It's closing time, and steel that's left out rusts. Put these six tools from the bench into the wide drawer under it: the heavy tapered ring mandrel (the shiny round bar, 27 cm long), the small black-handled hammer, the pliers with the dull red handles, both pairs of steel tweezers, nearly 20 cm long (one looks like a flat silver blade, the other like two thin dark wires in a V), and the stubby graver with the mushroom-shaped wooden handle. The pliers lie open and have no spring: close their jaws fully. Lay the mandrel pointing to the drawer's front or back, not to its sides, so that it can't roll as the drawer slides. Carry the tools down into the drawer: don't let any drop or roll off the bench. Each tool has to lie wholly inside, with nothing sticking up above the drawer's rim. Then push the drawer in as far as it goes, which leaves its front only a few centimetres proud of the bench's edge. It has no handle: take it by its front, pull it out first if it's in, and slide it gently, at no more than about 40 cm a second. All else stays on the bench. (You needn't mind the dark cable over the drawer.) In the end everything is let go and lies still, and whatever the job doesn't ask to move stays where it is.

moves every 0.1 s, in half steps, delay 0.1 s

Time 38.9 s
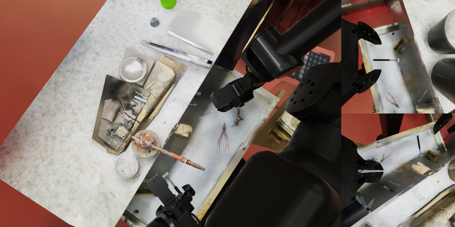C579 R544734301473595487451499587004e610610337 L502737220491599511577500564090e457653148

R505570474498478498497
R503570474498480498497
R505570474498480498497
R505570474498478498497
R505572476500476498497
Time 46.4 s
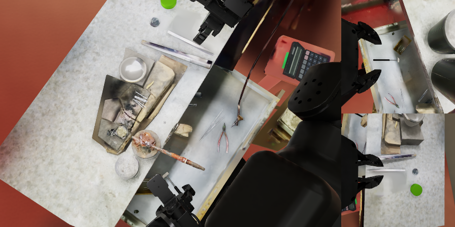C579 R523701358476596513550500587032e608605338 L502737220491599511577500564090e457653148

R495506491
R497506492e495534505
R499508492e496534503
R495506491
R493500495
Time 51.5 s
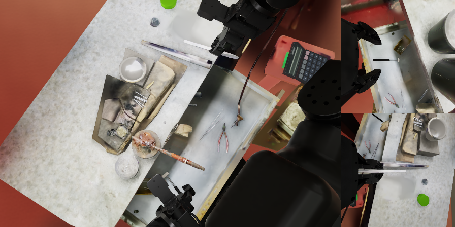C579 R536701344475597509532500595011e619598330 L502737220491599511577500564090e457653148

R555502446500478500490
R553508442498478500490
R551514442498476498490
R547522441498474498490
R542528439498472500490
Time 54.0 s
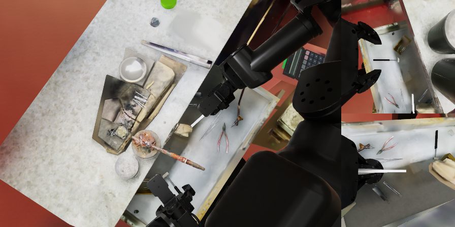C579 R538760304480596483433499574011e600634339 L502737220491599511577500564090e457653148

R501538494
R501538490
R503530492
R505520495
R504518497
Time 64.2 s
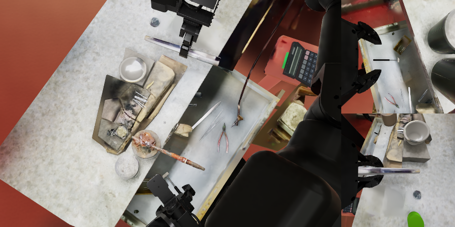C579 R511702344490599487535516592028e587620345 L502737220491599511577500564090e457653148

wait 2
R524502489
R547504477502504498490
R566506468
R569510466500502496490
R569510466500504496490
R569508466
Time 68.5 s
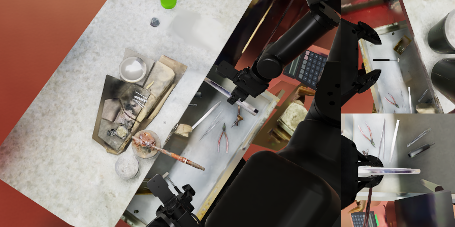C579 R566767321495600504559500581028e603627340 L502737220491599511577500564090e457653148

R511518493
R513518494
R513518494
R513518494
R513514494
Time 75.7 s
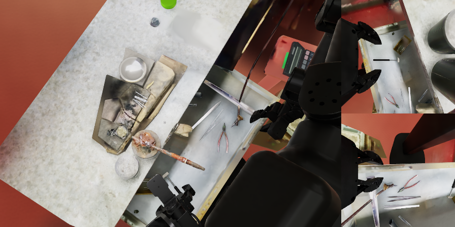C579 R590770292469594488424483562047e608631337 L502737220491599511577500564090e457653148

R425498551503500506500
R416498558505500509500
R414498560505500509500
R416498558503500506500
R419498557503500504500
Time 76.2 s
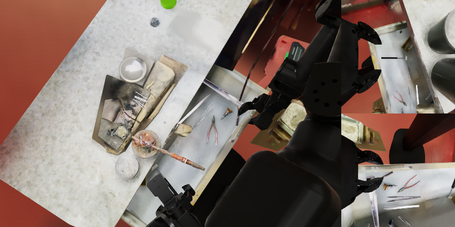C579 R577770301469594487423483562048e608628337 L502737220491599511577500564090e457653148

R421496557503502504500
R421496557503500506500
R419496557503500506500
R418496559505500507500
R418496559505500505500
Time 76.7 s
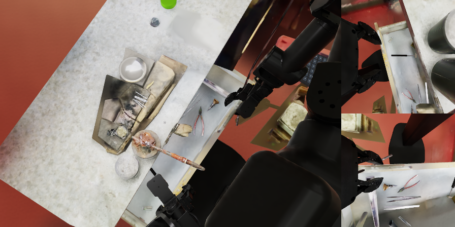C579 R563770311469594487424483563048e605628338 L502737220491599511577500564090e457653148

R421496557503500504500
R425494553503500504500
R427494552503500504500
R434494548503500504500
R436494545503500504500
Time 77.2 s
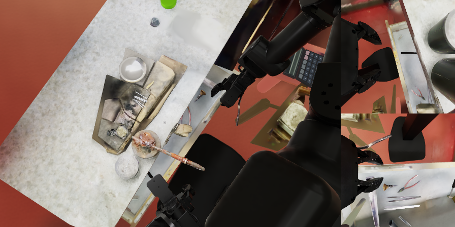C579 R549770321469594487424483563048e600630340 L502737220491599511577500564090e457653148

R445494540503500504500
R449494536503498504500
R456496531
R460496529
R467494524
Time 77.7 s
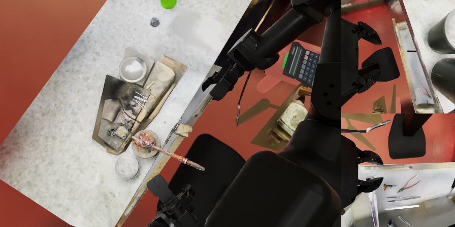C579 R540770327468594488424482562048e595631342 L502737220491599511577500564090e457653148

R471494521
R487494510503502504508
R500494502503502504508
R511492491502500504506
R524496483
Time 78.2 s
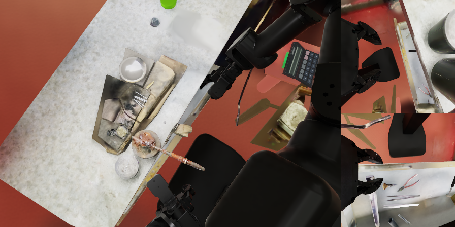C579 R539770328466594489424480562055e596630341 L502737220491599511577500564090e457653148

R524476487
R515452494
R515428492502502500511
R520416482502502502511
R531416474500502502523
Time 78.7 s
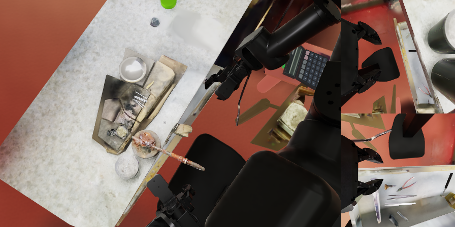C579 R544759325467594489424481562061e607624338 L502737220491599511577500564090e457653148

R536418472500502502518
R533430474500502500522
R529442477500502500514e549456462
R516468488500500500509e520472482
R509490495
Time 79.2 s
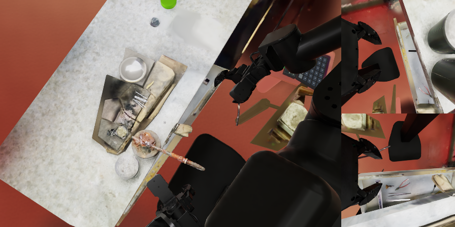C579 R552743319466594489424480562088e625614328 L502737220491599511577500564090e457653148

hold
hold
hold
hold
hold
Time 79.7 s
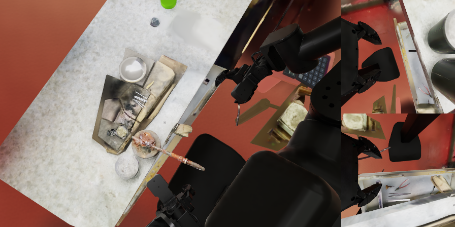C579 R552742318467594489424480562090e625613327 L502737220491599511577500564090e457653148

hold
hold
hold
hold
hold
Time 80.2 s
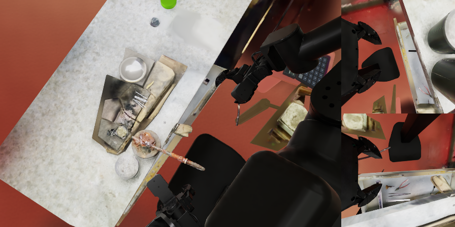C579 R553742318467594489424480562090e625612327 L502737220491599511577500564090e457653148

hold
hold
hold
hold
hold
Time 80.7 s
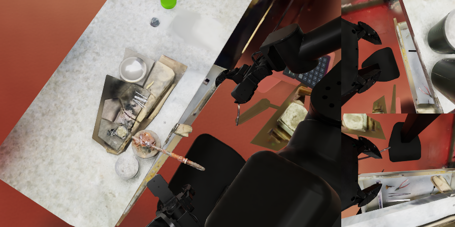C579 R553742318467594489424480562090e625612327 L502737220491599511577500564090e457653148

done
